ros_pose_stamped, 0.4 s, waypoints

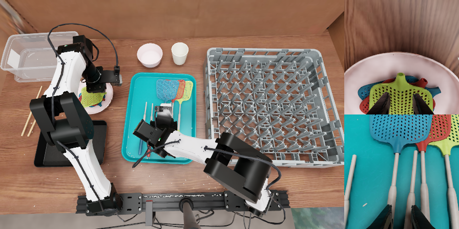R 321 60 36, 71 -8 -70, -7 -100 4, 16. L 452 325 71, 3 1 -100, -99 -15 -3, 23. Camera 70 35 793, 33 0 -94, -2 -100 -1
right_pose: {position: {x: 0.3210, y: 0.0603, z: 0.0364}, orientation: {x: 0.922, y: -0.025, z: 0.386, w: 0.031}}
right_gripper: {position: 0.0157}
left_pose: {position: {x: 0.4518, y: 0.3250, z: 0.0706}, orientation: {x: -0.759, y: 0.651, z: -0.010, w: 0.014}}
left_gripper: {position: 0.0227}

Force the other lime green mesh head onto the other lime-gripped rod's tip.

right_pose: {position: {x: 0.3241, y: 0.0587, z: 0.0416}, orientation: {x: 0.916, y: -0.059, z: 0.396, w: 0.035}}
right_gripper: {position: 0.0148}
left_pose: {position: {x: 0.4518, y: 0.3288, z: 0.0449}, orientation: {x: -0.753, y: 0.657, z: -0.006, w: 0.005}}
left_gripper: {position: 0.0219}
